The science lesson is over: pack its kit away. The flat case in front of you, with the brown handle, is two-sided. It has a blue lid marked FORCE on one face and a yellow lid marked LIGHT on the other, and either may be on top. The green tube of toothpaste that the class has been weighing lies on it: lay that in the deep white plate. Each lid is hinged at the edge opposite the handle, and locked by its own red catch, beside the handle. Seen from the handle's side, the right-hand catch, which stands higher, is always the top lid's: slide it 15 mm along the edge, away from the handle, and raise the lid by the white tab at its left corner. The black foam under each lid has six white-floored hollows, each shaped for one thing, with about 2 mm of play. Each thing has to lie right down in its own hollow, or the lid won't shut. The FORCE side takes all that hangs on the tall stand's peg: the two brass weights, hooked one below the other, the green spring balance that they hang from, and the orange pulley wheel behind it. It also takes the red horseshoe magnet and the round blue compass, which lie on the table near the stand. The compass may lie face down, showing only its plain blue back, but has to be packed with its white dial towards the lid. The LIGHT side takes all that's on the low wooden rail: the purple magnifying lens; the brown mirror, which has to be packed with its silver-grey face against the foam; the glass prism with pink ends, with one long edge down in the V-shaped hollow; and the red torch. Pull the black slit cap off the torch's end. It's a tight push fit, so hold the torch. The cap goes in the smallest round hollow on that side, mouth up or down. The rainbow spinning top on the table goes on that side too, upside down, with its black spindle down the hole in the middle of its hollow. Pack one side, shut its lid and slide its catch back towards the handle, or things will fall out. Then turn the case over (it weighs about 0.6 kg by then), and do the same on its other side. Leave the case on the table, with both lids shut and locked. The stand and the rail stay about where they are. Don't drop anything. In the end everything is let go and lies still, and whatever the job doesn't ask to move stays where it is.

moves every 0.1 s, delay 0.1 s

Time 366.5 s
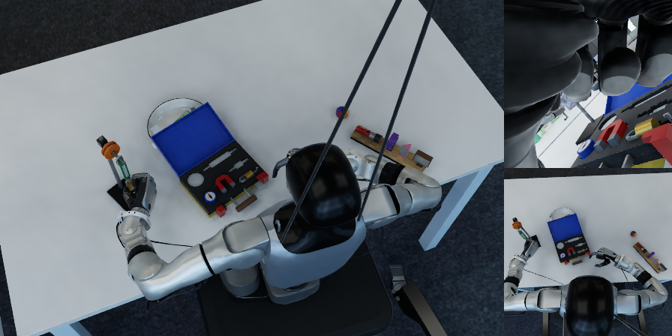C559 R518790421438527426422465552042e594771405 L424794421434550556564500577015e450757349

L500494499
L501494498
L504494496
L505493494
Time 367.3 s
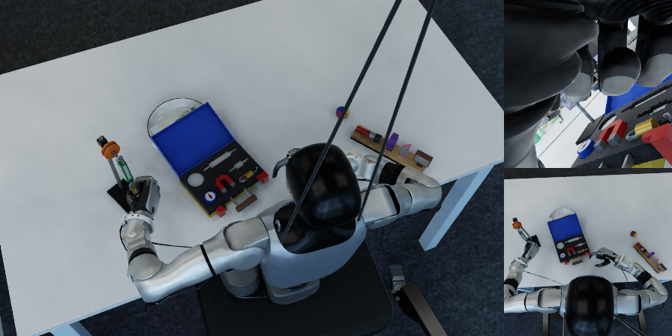C559 R518790421438527426422465552042e594771405 L427793418434551555564501577015e450754347

L504492496
L504492496
L503493498e499490501
L501494500e499492502
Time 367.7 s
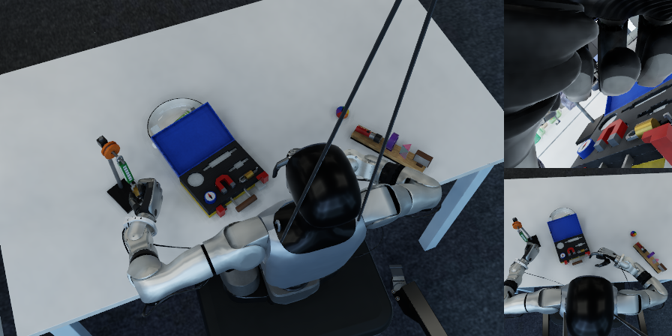C559 R518790421438527426422465552042e594771405 L429792416434550555564501577015e450751346

L500497499
L499500498
hold
hold
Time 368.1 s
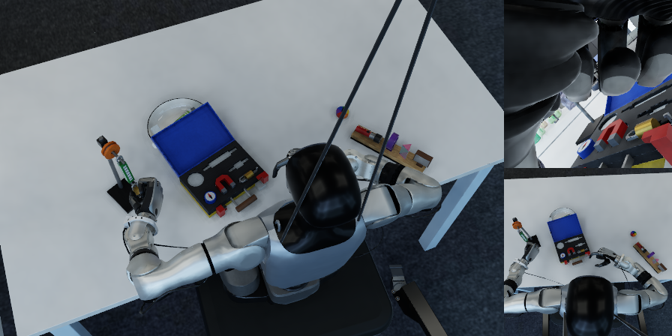C559 R518790421438527426422465552042e594771405 L429790416433550556564500577015e450750347

hold
hold
hold
hold
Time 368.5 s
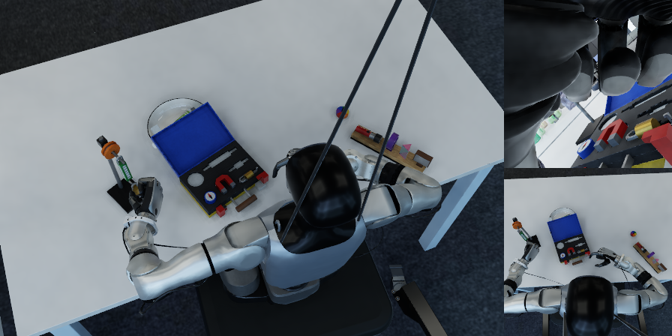C559 R518790421438527426422465552042e594771405 L429790416433549556564500577015e450749347

hold
hold
L500499500
L500497500
L500496500
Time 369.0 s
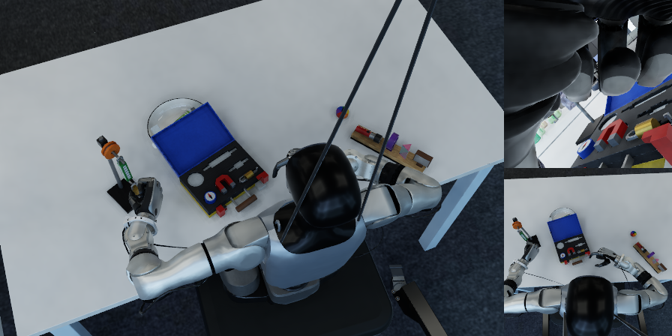C559 R518790421438527426422465552042e594771405 L429790416433549556564500577015e450749347

L501495501
L501495502
L501496502
L500498501
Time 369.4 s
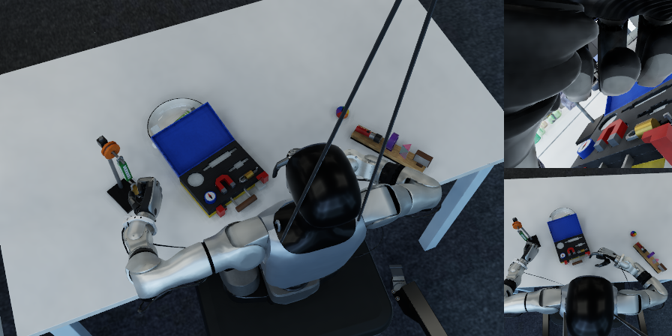C559 R518790421438527426422465552042e594771405 L429789415433550555564501577015e450748347

L500498501
L500498501
L500498501
hold
hold
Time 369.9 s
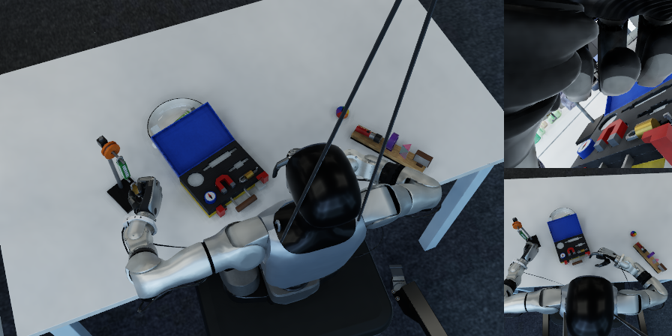C559 R518790421438527426422465552042e594771405 L429789416433549555564500577015e450748347

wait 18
R493492508493502496500 L508502504499496493490
R486484517487504491500 L516503508499492486490
R481477522481506489500 L523504511499489482490
R481477521479506488500 L525504512499488481490
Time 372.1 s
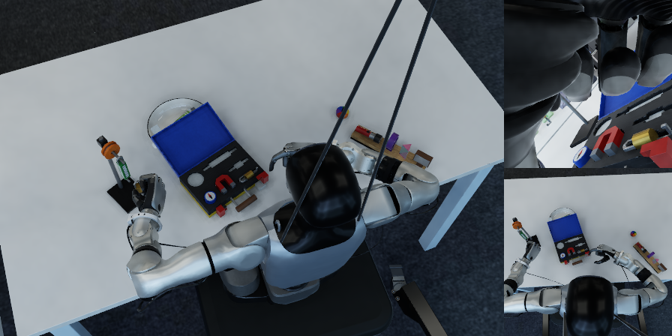C559 R515786425438525426422473556042e592769408 L432789417435556551559495581015e450748347

R481478521478507487500 L526504512499488481490
R482478523478507487500 L526505511499489480490
R482479523478507487500 L526504511499489480490
R483479525479508487500 L526504511498489481490
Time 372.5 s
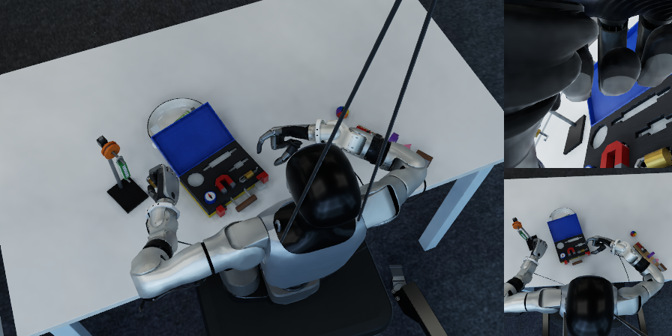C559 R508778432436517425424499564042e585765418 L440791421442570541543484589015e450751348

R483479526479508487500 L527504511498489481490
R483479527479508487500 L527505510498489481490
R483479527479508487500 L528507509498490481490
R483479527479508487500 L527506510498490481490
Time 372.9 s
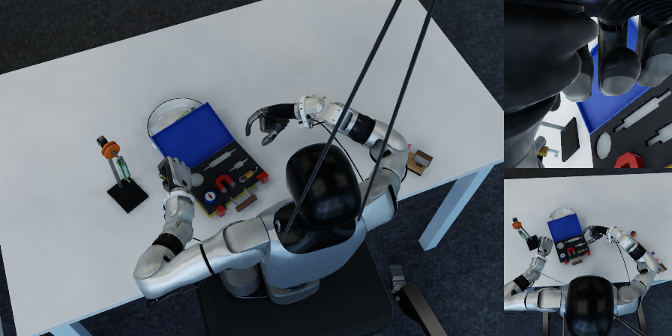C559 R501769440433509426430525567042e574758427 L448792425454583532524477594015e450758351

R483479527479508487500 L527505510499490481490
R483479527479508487500 L527504510499489482490
R491487519486507491500 L527503510499489482490
R499496512493505495500 L526502511499490483490
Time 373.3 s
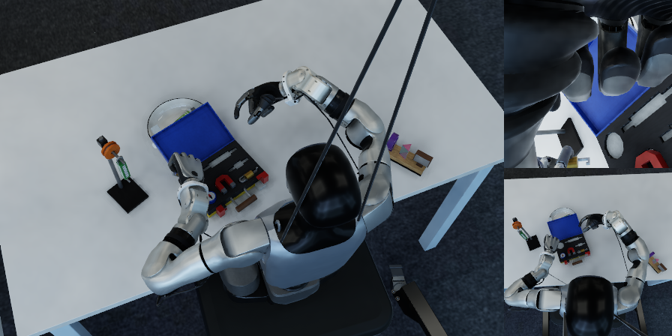C559 R494762448429502430440550562042e561748431 L457794428471593524504476597015e452767356

R503500506499502498500 L526502511500490483490
R500498503 L526502511500490483490
R499498502 L525502511500489483490
R499497501 L525502511500489483490
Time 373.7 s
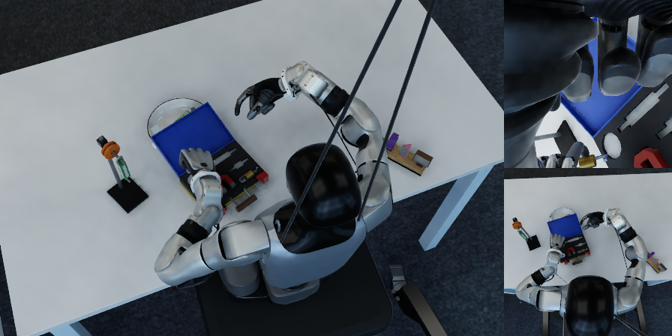C559 R495762450427500432443555561042e558746431 L465795432490597520485479597015e457776364

R499497501 L525501511500489483490
R499498500 L525501512500489483490
L525501512500489484490
L525501512500489484490
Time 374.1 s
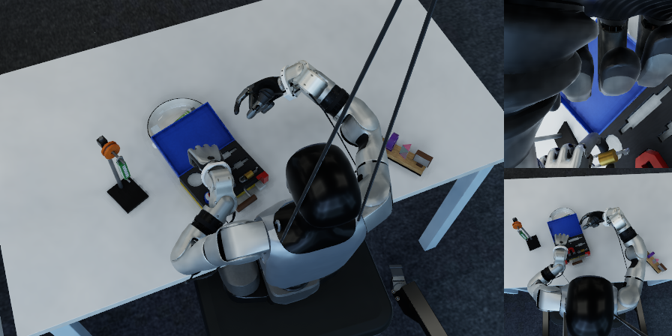C559 R494761450427501432443554562042e558746431 L474796436509598518466486593015e464782372

L525500512500489484490
L525500512501489484490
L526500513501489484490
L524500513501489484490
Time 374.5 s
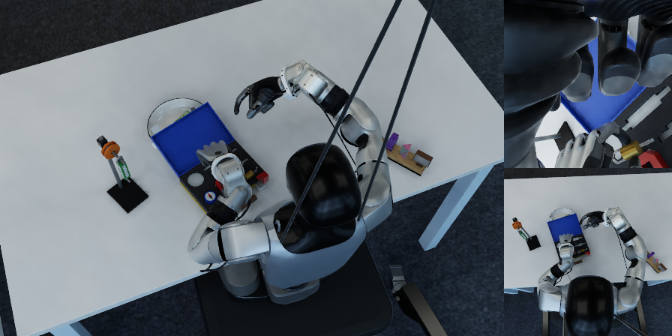C559 R494761450427501432443554562042e558746431 L482798439528594518451498587015e473785379

L523500513502489484490
L521501512502490486490
L515498509502495492490
L508501508502498497490
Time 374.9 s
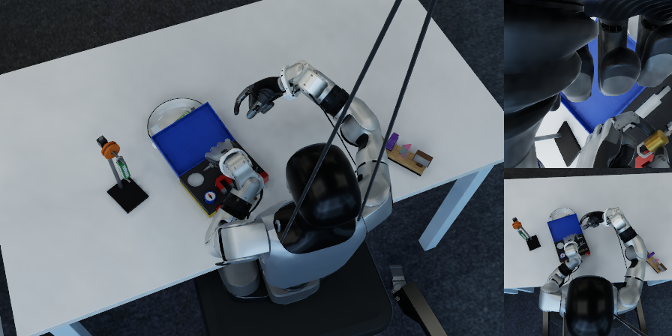C559 R494761450427501432443554562042e558746431 L489800442543587522439510579015e480787384

L505504508
L506506508502501499490
L507504506502502499490
L507503505502503500490
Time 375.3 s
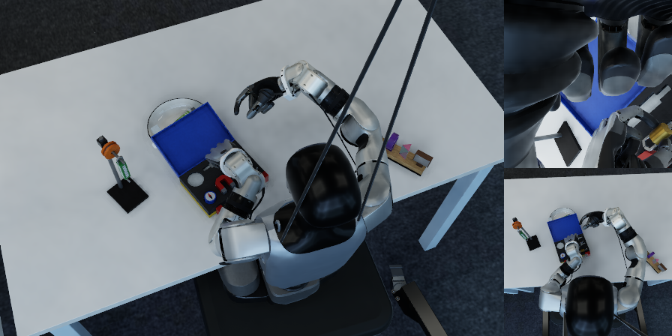C559 R494761450427501432443554562042e558746431 L488803444544586524436512576015e482787384

L507502504503503501490
L508503504503503501490
L508503504503503501490
L508501505502504500490
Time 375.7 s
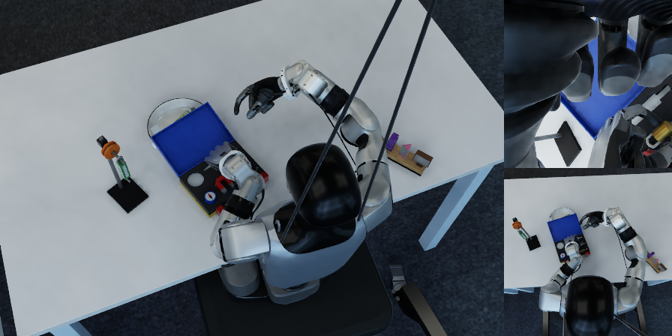C559 R494761450427501432443554562042e558746431 L488806444545586525436512576015e483788383

L508498505502504501490
L509495504502504501490
L508494504503503501490
L509494504503504501490
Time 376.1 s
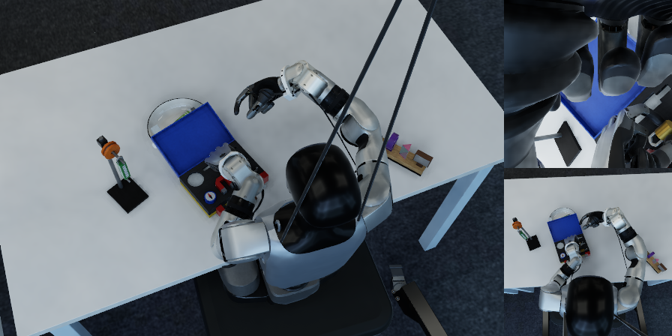C559 R494761450427501432443554562042e558746431 L488807444545586524436512576015e483788383

L509493504503504501490
L507494503503503501490
L505496502
L502497502
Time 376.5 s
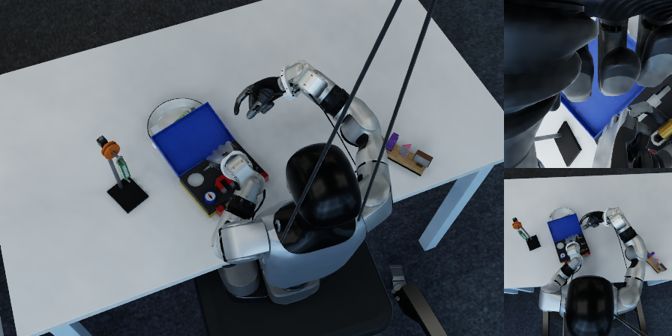C559 R494761450427501432443554562042e558746431 L489806445545586524438511578015e484788383

hold
hold
hold
hold
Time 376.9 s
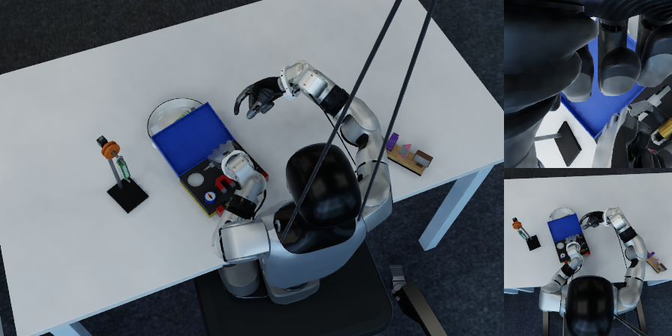C559 R494761450427501432443554562042e558746431 L490806445545586525438510578015e484788383

L501503499501502500490
L501505498501503499490
L502506498501503498490
L500505499
L499504499
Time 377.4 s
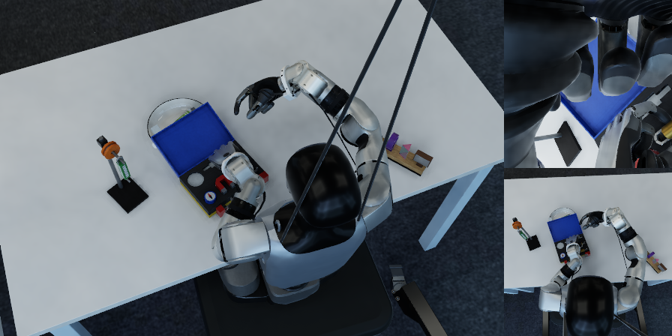C559 R494761450427501432443554562042e558746431 L490807445546585525441508580015e484789382

L499504499
L500505499
L500505499
L499505498
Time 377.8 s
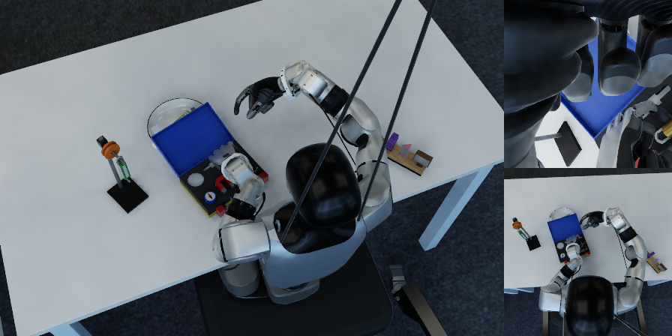C559 R494761450427501432443554562042e558746431 L490807445546585526441508580015e484789381

L499504498
L499504498
L499503498
L499503498
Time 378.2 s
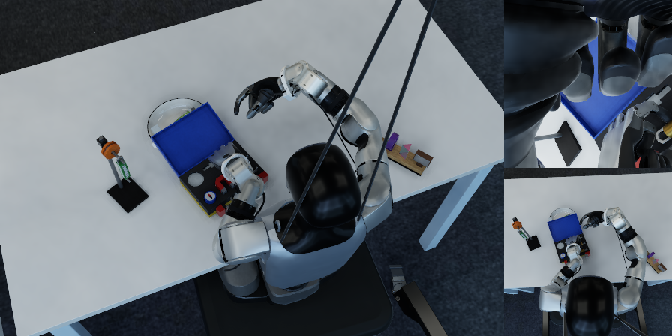C559 R494761450427501432443554562042e558746431 L490808445546585526441508580015e484789381

L499502499
L499502499
hold
hold
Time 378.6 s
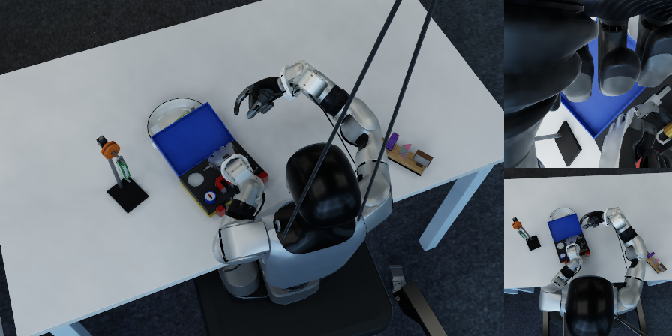C559 R494761450427501432443554562042e558746431 L490808445547585525441509580015e484789381

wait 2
L500498500499500501519
L500496500500500500519
L500497500500500501512
hold
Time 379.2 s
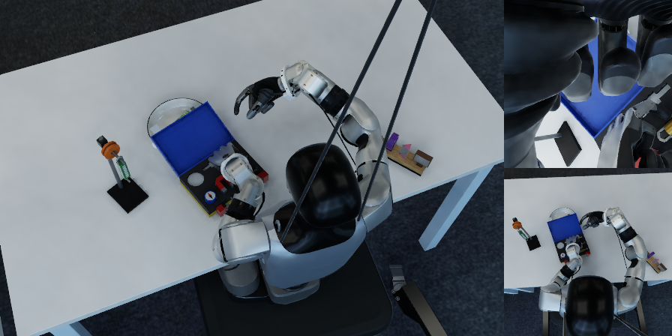C559 R494761450427501432443554562042e558746431 L490808445547585525441509580026e484789381

hold
hold
hold
hold
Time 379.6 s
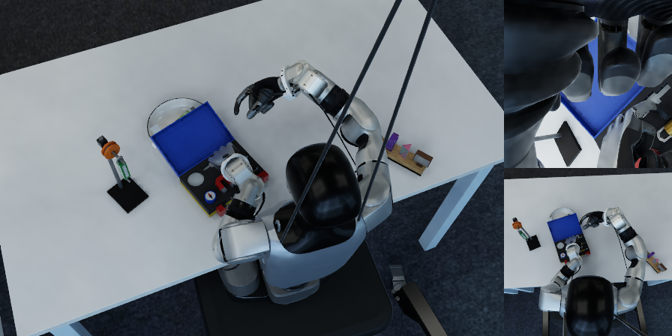C559 R494761450427501432443554562042e558746431 L490808445546585525440509580027e484789381

L501495500
L501490500
L501485500
L501483500
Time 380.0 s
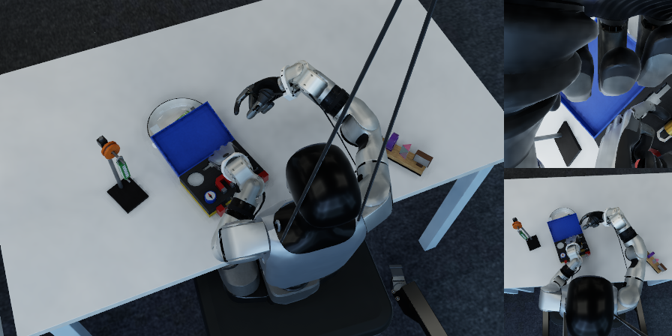C559 R494761450427501432443554562042e558746431 L490806444546585524440510580027e483789382

L500479496502500498500
L499475493502500497500
L488475487506499494500
L478478482509499491500
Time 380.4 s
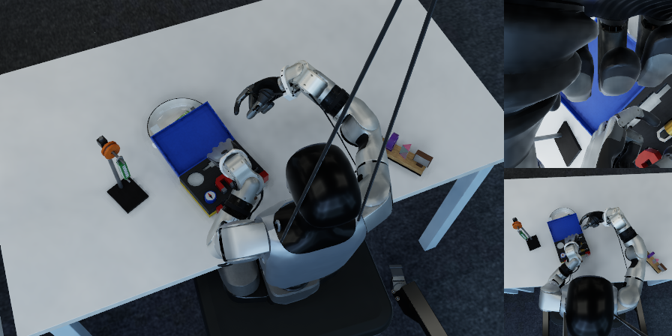C559 R494761450427501432443554562042e558746431 L489799443548584525441510580027e480787382

L476483483509498490500
L477483484511499489500
L473483483511499488500
L470484481511499488500
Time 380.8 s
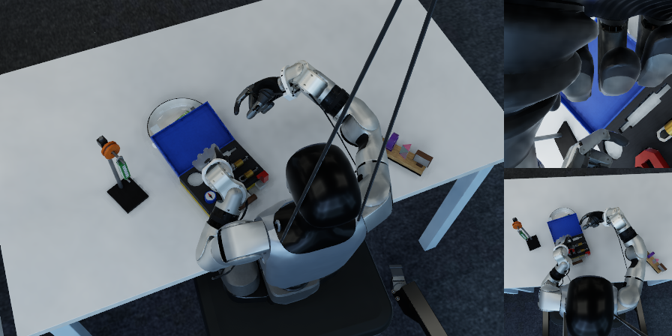C559 R494761450427501432443554562042e558746431 L481795436556576534440509579027e475788374

L469482482513499487506
L468482481513499487506
L468482482513498488500
L467481482513498489500
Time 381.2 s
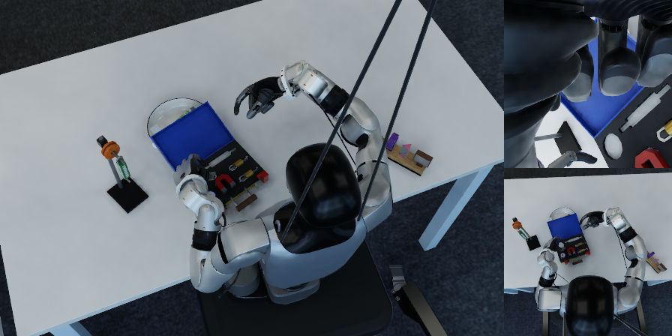C559 R494761450427501432443554562042e558746431 L470791429566562543439509579030e472789362

L465482480513498489500
L466484479512498489500
L466484479512498489500
L465484478512498488500
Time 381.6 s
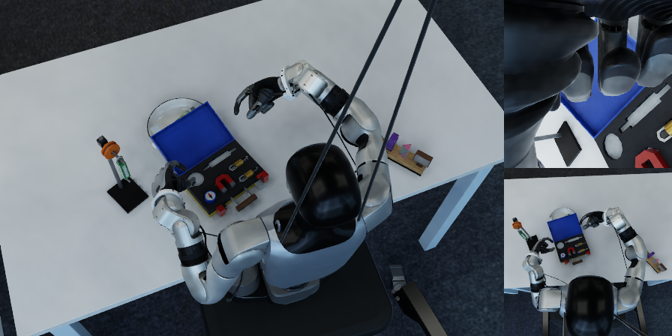C559 R494761450427501432443554562042e558746431 L459786423572546552438507578031e473788356

L466485477511498488500
L466485476511498488500
L466485475511498488500
L467485476511498489500
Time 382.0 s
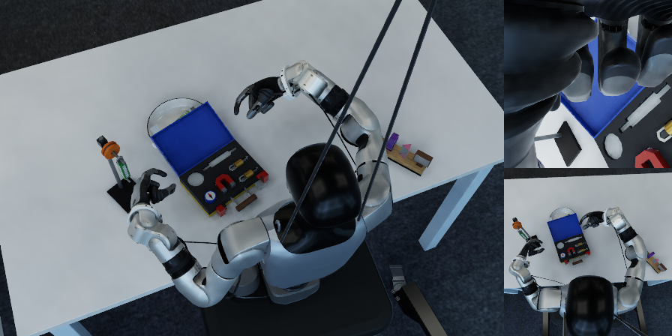C559 R494761450427501432443554562042e558746431 L448781416576529558438507578031e471787354

L466484477512498489500e488493503
L465484478512498489500e486491505
L467486479511498490500
L464488486509498492500
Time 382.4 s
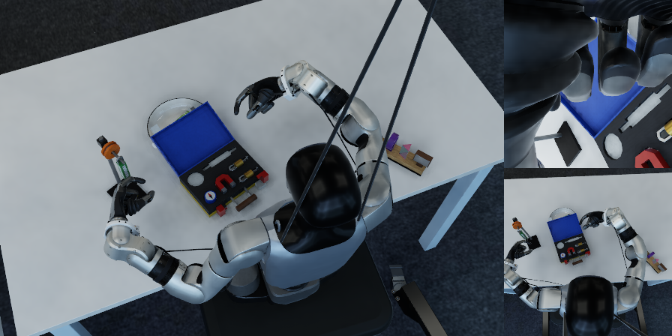C559 R494761450427501432443554562042e558746431 L437777409578511562437506577031e466784355

L463489493508498493500
L470492497506499495500
L477497503504499497500
L482497508
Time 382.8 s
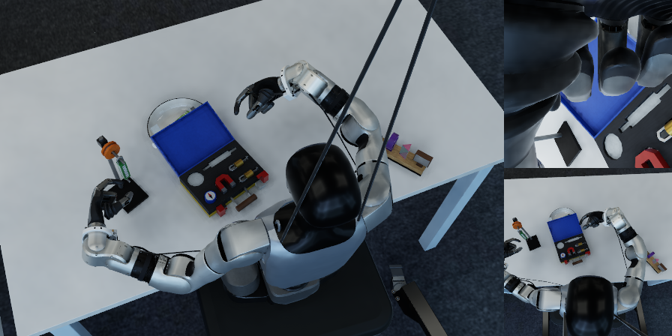C559 R494761450427501432443554562042e558746431 L426775408577501564436506577031e459779359

L483497511
L487499508
L490500507
L493498507
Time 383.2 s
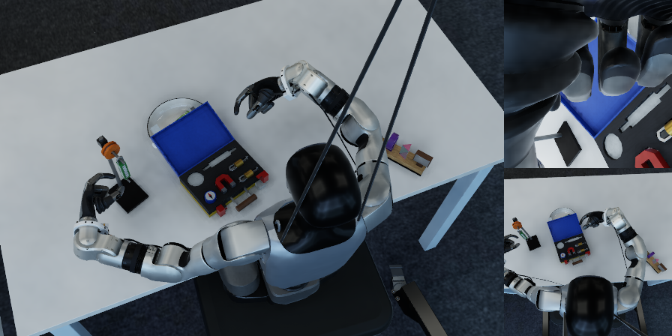C559 R494761450427501432443554562042e558746431 L421775412577499564437506577031e456775363

L494497507
L494497506
L494496505
L494495505
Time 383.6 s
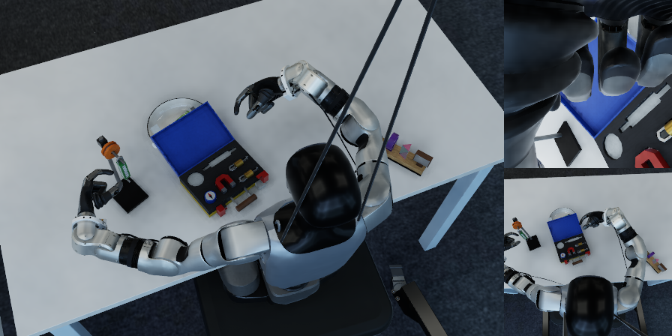C559 R494761450427501432443554562042e558746431 L420775415577499563437506577031e454772365

L495496505
L495496502
L496496500
L497495498
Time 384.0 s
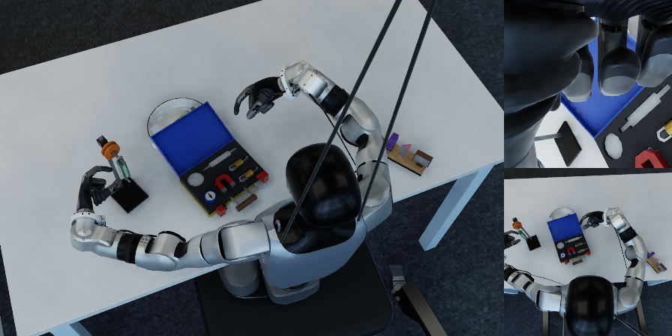C559 R494761450427501432443554562042e558746431 L419776417577499563437507577031e453770367

L498494499
L498493499
L497494499
L498496498
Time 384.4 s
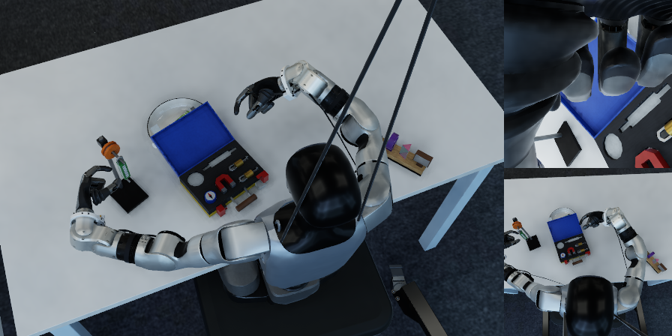C559 R494761450427501432443554562043e558746431 L419775417577500564437506577031e453770367

L499497499
L500498500
hold
hold
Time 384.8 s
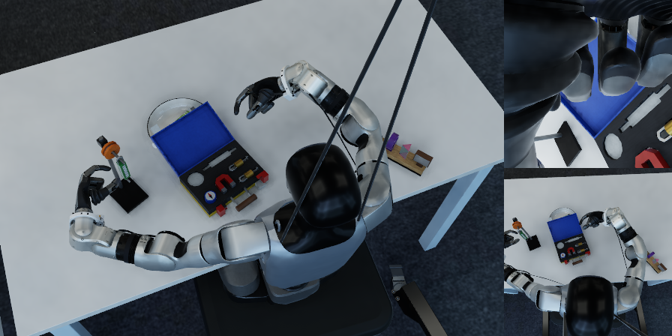C559 R494761450427501432443554562043e558746431 L418774417577500564436505577031e453770367

hold
L504500503
L507500506
L507499506
L506498506
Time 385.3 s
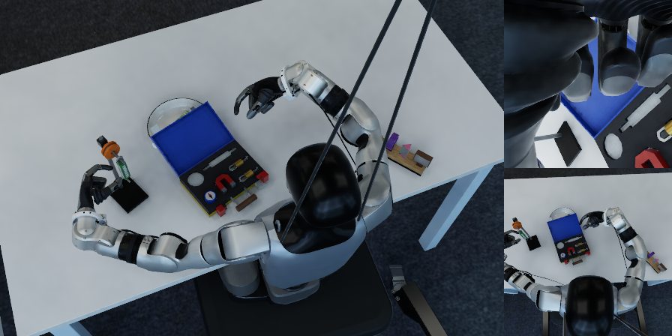C559 R494761450427501432443554562043e558746431 L420775418577499564436505577031e454772367

L506499506
L506500506
L506500505
L506501506
